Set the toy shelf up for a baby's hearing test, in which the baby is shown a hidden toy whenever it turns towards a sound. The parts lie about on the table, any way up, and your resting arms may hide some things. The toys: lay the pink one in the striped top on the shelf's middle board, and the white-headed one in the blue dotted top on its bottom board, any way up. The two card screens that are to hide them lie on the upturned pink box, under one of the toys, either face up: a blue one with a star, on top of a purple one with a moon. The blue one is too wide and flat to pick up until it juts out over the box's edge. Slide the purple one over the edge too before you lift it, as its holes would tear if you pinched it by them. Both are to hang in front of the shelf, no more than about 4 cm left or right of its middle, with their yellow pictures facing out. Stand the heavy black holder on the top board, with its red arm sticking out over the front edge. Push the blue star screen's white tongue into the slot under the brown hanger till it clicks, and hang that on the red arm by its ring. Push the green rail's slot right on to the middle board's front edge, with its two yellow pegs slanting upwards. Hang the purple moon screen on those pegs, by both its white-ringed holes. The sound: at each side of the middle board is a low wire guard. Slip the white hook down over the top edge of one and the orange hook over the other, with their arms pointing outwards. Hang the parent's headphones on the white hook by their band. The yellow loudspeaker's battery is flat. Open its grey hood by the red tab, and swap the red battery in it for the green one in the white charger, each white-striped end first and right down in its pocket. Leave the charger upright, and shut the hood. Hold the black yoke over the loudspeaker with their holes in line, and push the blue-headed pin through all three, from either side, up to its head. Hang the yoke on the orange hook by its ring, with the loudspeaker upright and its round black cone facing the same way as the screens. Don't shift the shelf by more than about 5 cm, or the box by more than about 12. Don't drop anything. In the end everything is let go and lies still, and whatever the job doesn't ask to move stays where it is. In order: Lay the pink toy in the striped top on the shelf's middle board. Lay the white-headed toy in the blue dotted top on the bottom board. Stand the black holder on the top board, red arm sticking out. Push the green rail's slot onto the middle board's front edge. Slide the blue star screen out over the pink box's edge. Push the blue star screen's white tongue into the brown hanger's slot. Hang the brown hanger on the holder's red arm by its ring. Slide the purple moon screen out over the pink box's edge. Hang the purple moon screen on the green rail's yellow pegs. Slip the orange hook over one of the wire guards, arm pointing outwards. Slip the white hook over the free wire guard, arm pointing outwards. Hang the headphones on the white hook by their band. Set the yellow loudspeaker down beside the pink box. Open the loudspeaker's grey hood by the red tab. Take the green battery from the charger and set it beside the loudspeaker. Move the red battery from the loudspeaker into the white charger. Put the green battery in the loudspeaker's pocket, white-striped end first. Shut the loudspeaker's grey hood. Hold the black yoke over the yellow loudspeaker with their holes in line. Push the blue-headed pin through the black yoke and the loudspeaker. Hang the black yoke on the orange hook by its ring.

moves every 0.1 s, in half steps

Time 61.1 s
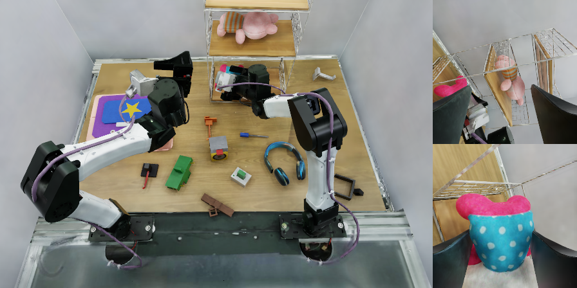C561 R510693426437529572530424557072 L473640394482499598525403504082

R506514534500494498490
R504514534
R505508528
R505506524
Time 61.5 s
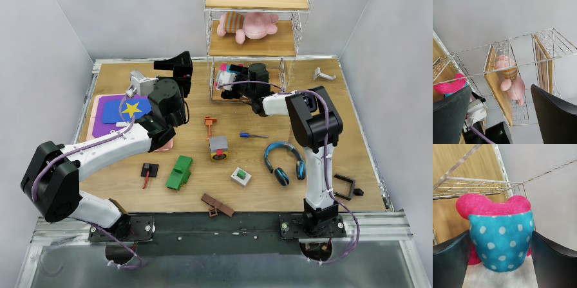C561 R510696429436529571530424558072 L473640394482499598525403504082

R507506524
R507506526
R509510528
R509514526
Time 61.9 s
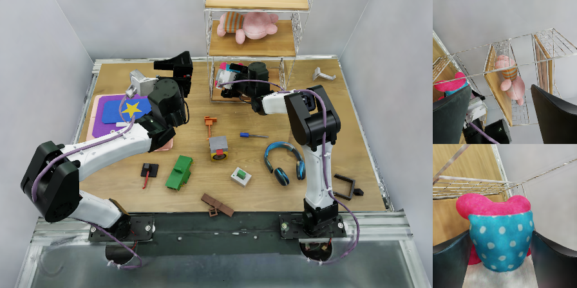C561 R510696431436528571530424557072 L473640394482499598525403504082

R507510520
R507510514498496496490
R508510510498496496490
R508510510496496496490
R508510510496496496490
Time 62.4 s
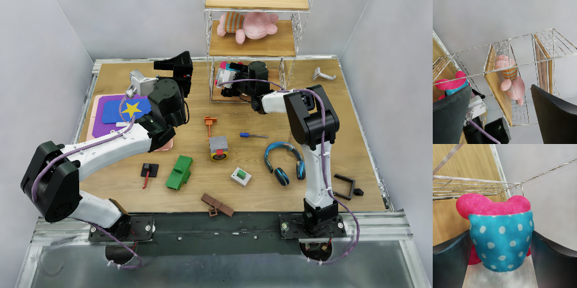C561 R510696433436528571529423557072 L473640394482499598525403504082

R508510510
R508510508
R506508502
R502506498
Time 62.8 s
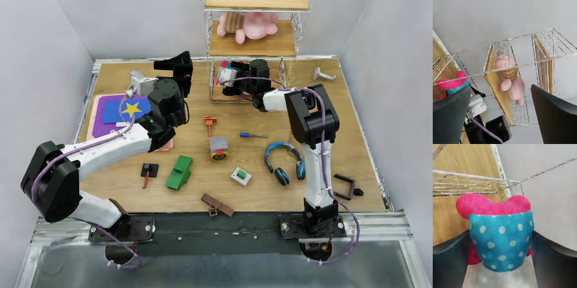C561 R511697434435529570528423558072 L473640394482499598525403504082

R500506498
R500504498
R500504500
hold
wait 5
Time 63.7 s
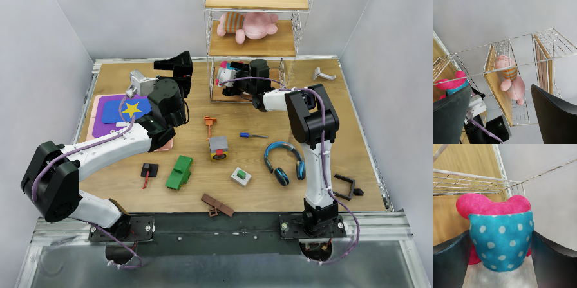C561 R511697434435530570527423558071 L473640394482499598525403504082

R500502500500502500514
R500502498500502500511
R500502498500502500511
hold
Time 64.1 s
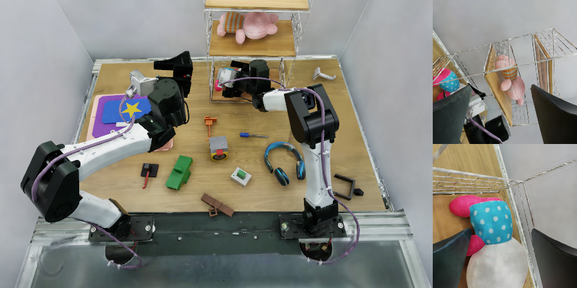C561 R511698434435530570527423558081 L473640394482499598525403504082

hold
hold
hold
hold
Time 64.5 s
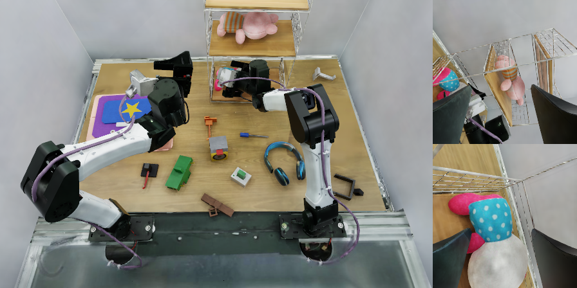C561 R511698434436531570527423558081 L473640394482499598525403504082

hold
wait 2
R505486486502500502500
R509474474504500502500
R512476467
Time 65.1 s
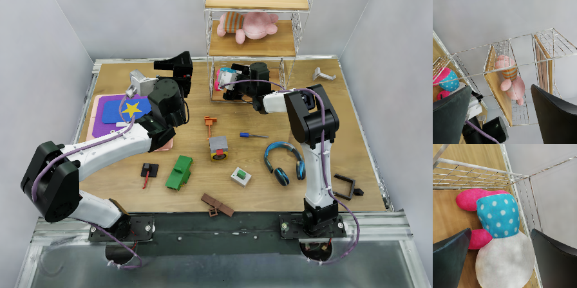C561 R512702431436534570527425561081 L473640394482499598525403504082

R510458468508498502500
R505440472514498505500
R503438470514498505500
R506440462512498505500
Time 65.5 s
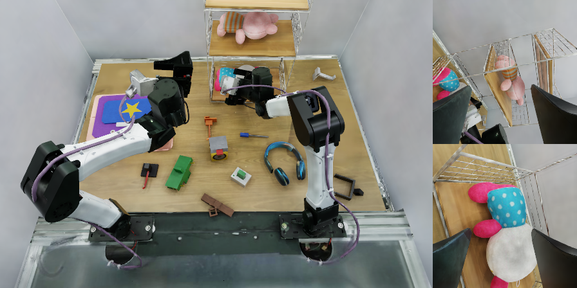C561 R514701426436534569527425561081 L473640394482499598525403504082

R508444460510498504500
R510442464510500504500
R505444476512500505500
R503450482510500502500
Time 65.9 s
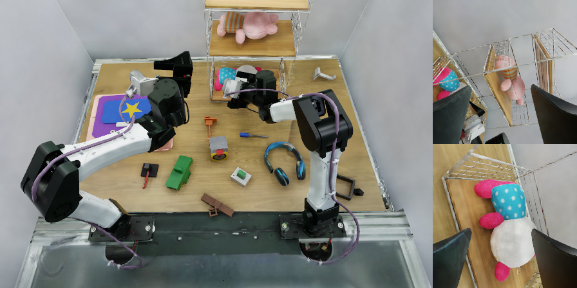C561 R516699421436534570527425561081 L473640394482499598525403504082

R503456484510498502500
R503460480508498502500
R503460480508498502500
R501458480508498502500
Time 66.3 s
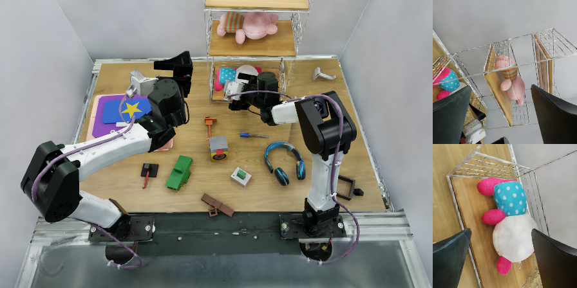C561 R517698418437534570527425561081 L473640394482499598525403504082

R501456482510498502500
R501458484510498502500
R498462490510498502500
R496462496510498502500
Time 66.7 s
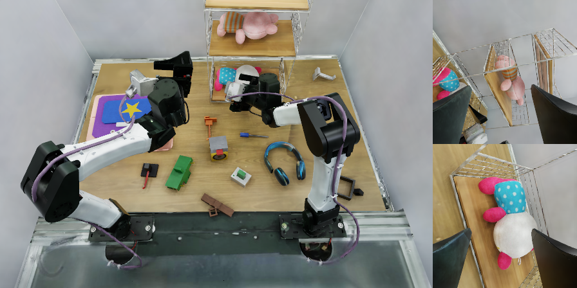C561 R518697416437533570527425560081 L473640394482499598525403504082

R496464498508498502500
R496466498508498502500
R496466498508498502500
R496468498508498502500
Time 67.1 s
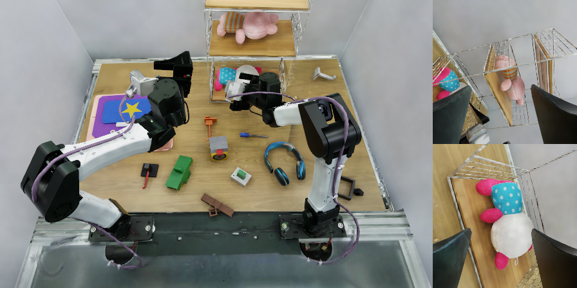C561 R518694416436532570528424559081 L473640394482499598525403504082

R496478498
R496492498
R496504498
R496508498
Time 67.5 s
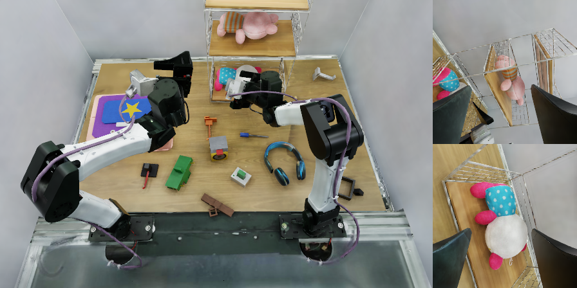C561 R517692416436529571528423557081 L473640394482499598525403504082

R496508498
R496508498
R496506498
R498506498
R498506500
R500506500
R500506500
R500506500
R500506500 L489518485489510511500
R500506500 L479536471481518521500
R500506500 L468552456472524531500
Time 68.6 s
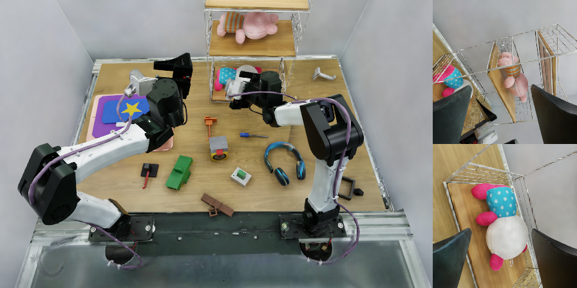C561 R517692416436529571528423557081 L472642392486502599529404506082

R500506500 L459564446468528536500
R500506500 L463580444464530540500
R500506500 L467596444462532544500
R500506500 L471606445458534548460
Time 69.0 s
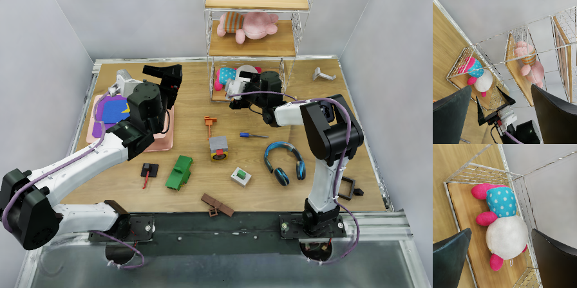C561 R517691416436529571528423557081 L466646385496513599543411513077

R500504500 L469608442458536548460
R500506500 L469604440458536546464
R500504500 L467604436458536546492
R500504500 L467604434458534546495
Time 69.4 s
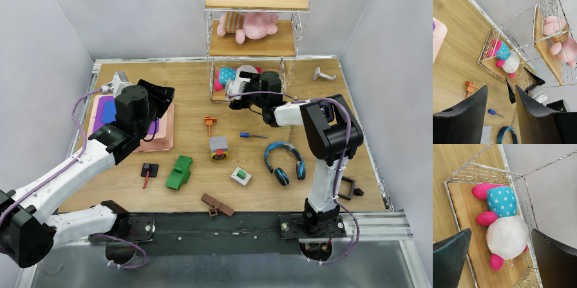C561 R517692416436529571528423557081 L461656378507529595562424519036

L467604434458534544500
L465604432458534544500
L463602432460534544500
L463598430460536544500
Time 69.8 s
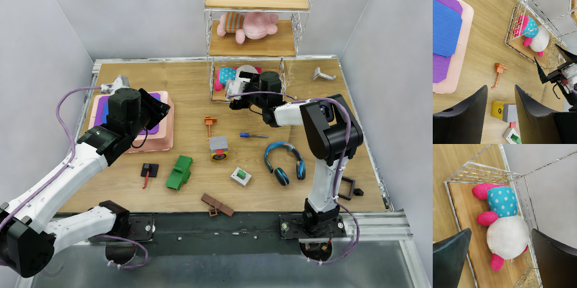C561 R517692416436530571528423558081 L456666371512547588578440521036

L461596430460536542500
L461598430458534542500
L459598430458534542500
L461596428458534542500
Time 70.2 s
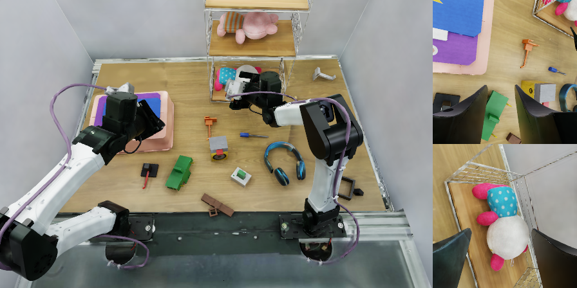C561 R517692416436530571528423558081 L451677363514563576590460517036

L457596428458534542500
L455592428458534540500
L455588428460532538500
L465568442469524529500
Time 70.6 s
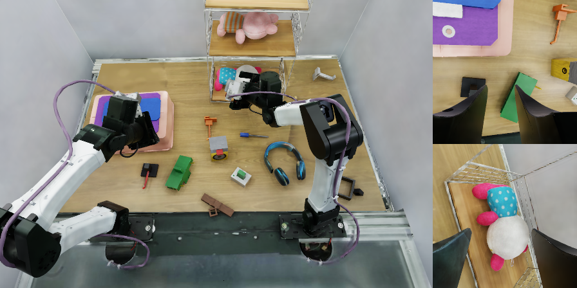C561 R517692416436530571528423558081 L446686356511577563597479509036

L469564444471522527500
L468558450473520525500
L466556452475518525500
L470550458477514521500
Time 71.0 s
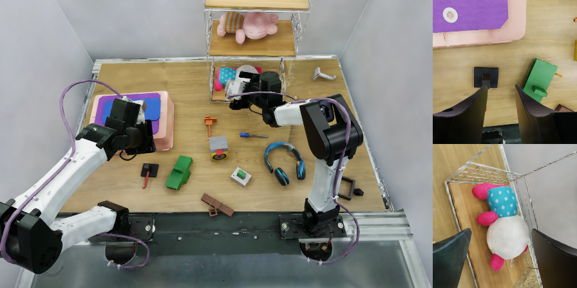C561 R517692416436530571528423558081 L443691351509583555599488501036

L474544461481512517500
L476540465483510515500
L476538465483510515500
L476538467483508515500
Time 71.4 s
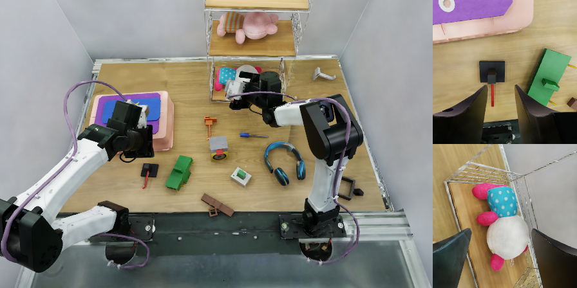C561 R517692416436530571528423558081 L441694348507586550600495495036

L477536469483508515500
L475536469485506515500
L475536469485506515500
L479530471487504513500
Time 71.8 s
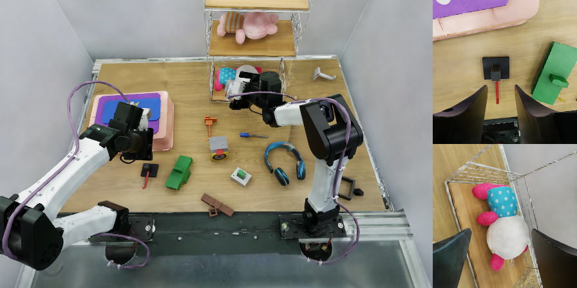C561 R517692416436530571528423558081 L440696346505588546600499491036

L481526475490502510500
L485522479492500508500
L487522481492498508500
L487522481492498506500
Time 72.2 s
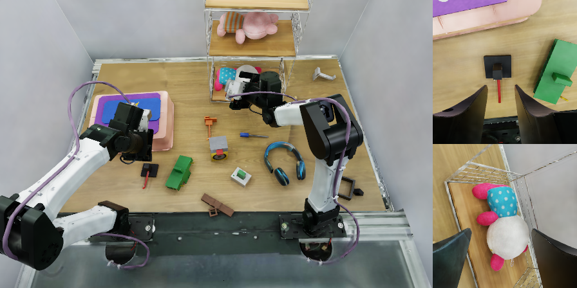C561 R517692416436530571528423558081 L439697346505589546599500490036

L487522481492498506500
L489518481492498506500
L493512488496498504500
L496504496
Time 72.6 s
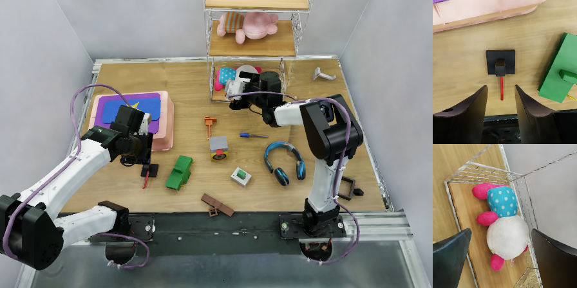C561 R517692416436530571528423558081 L438699343502591542599502490036

hold
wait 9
L500510504
L500524506
L500536508
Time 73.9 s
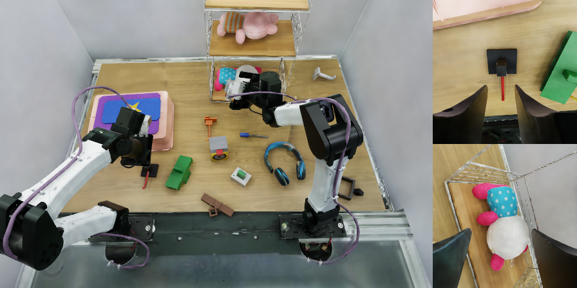C561 R517692416436530571528423558081 L437701342501591542599503490036

L501540512
L503538518
L503536522
L503524522
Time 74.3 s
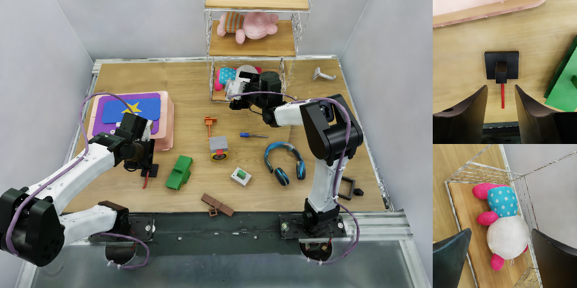C561 R517692416436530571528423558081 L437708342501591541599503490036

L503520522504498496500
L503518520504498496500
L503520516
L501524514
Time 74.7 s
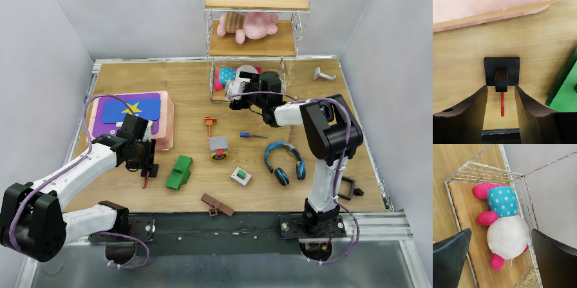C561 R517692416436530571528423558081 L437710344501591542600503491036

L501522514
L503522514
L503518514
L503512512
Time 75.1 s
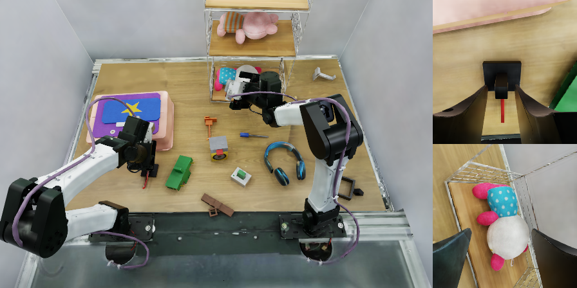C561 R517692416436530571528423558081 L437713344501591542600503492036

L503506512
L504504510
L502504508
L502504506
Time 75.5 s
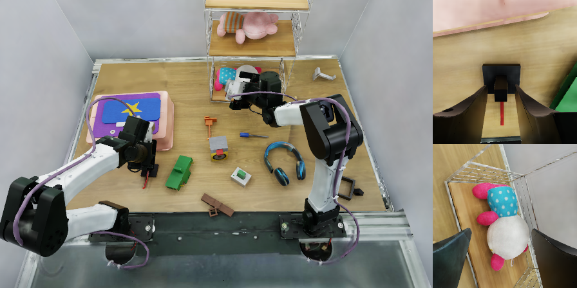C561 R517692416436530571528423558081 L437713345501591542600503492036

L502504504
hold
hold
hold
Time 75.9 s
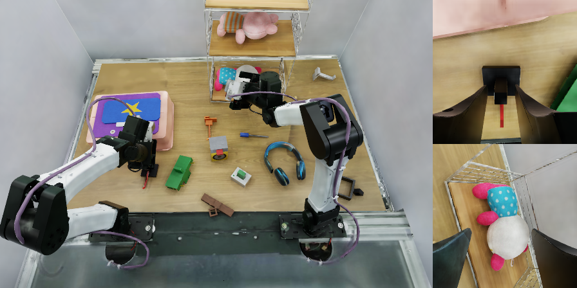C561 R517692416436530571528423558081 L438714346502590543600502492036

hold
hold
L498500500500502500465
L498500500500502500465
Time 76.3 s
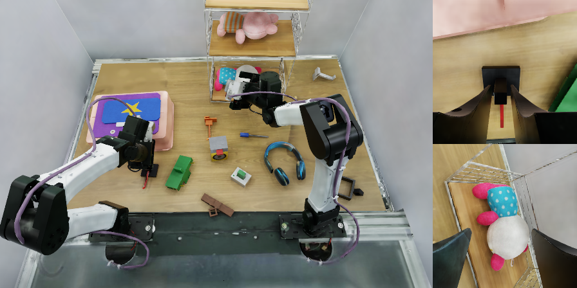C561 R517692416436530571528423558081 L438714346502590543600502491020

L498500500500500500477
L500500498500500500485
L500500500500500500485
L500500500500500500485
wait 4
R507490472500506504500 L502478500
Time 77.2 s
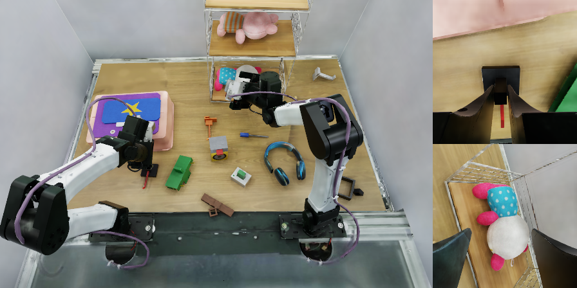C561 R517692416436530571528423558081 L438714346502590543600502491016

R515480447500514510500 L502456502502500500490
R520470421501518514500 L504436504
R512432416509520520495 L508412508
R504404426517522523495 L515392521508500498490
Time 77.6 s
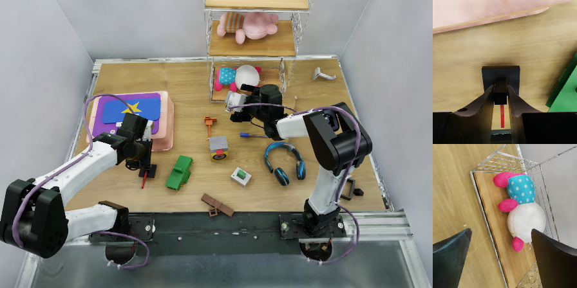C561 R519697404439535571530427561081 L437711344501592540600502491016

R498402428519522525500 L517384521508500498490
R500426452513518521500 L513412511
R502440450509518518500 L516416507
R501446448507520518500 L522416507
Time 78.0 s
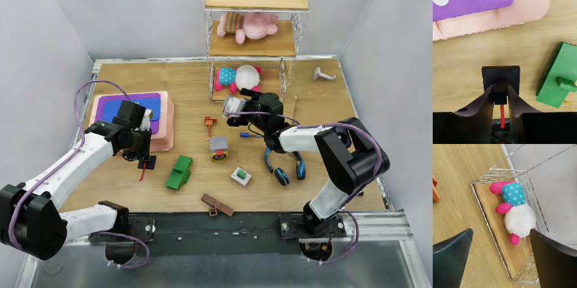C561 R517687393443527577539426555077 L439698347503591542599502490016

R498446428507520518500 L529398515500498502490
R495448444507514516500 L525414521
R499448448507518516500 L523416519
R501458446503520516500 L521418513500494502490
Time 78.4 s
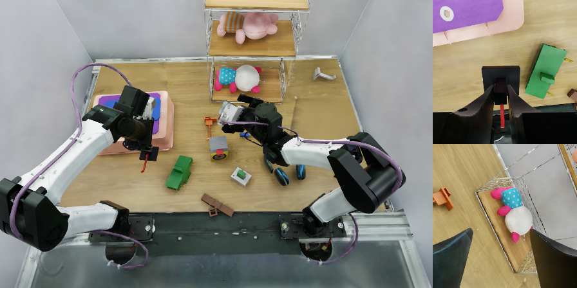C561 R513681383445521580544426550077 L443688350503591541599501489016

R498468428499522516500 L529404515
R499472442499516514500 L525416517506496500490
R503468446499520514500 L527418517506494498490
R505474446497522514500 L527420513502492498490
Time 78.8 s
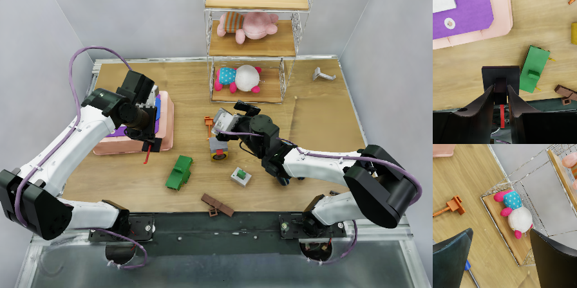C561 R509676373447518583550427547077 L448678353504591541599501489016

R497476430497524514500 L537406520502492496490
R499480444497518512500 L531420520506494494490
R502476452497524514500 L531424516504490492490
R500476456497526514500 L533426514502488490490
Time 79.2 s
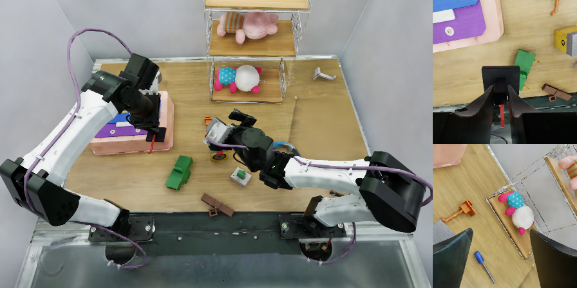C561 R505673363450516585554429545077 L453668357505591541600498492016

R489466443497528518500 L547414522503488486490
R486460453501522518500 L543426520505490486490
R483458471501530522500 L545430518505490482490
R475464483501536522500 L549432516501488480490
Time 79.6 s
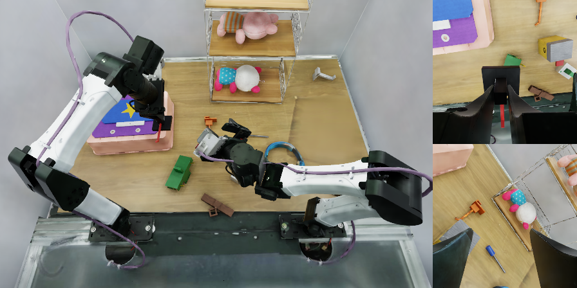C561 R500671354455515588559431542077 L458660362508590543600493496016

R459474478499538522500 L563422525501488476490
R467480482499528520500 L555434519503490478490
R485480521503530524500 L559444519501490476490
R499478562505532530500 L561450517499488474490
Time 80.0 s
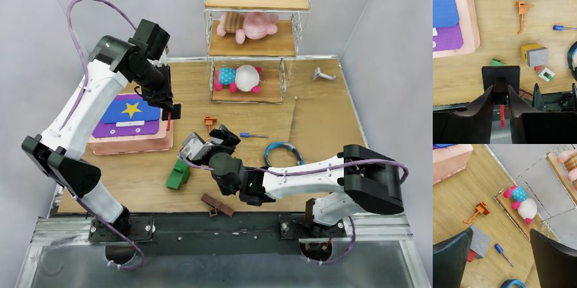C561 R494672351464514592564432536077 L465654367513589543599485501016

R490476586504532534500 L577444530499486470490
R491474570504524532500 L590456540500486464490
R494468542505514528500 L594472539498484460490
R497464518505508524500 L587484532498484460490
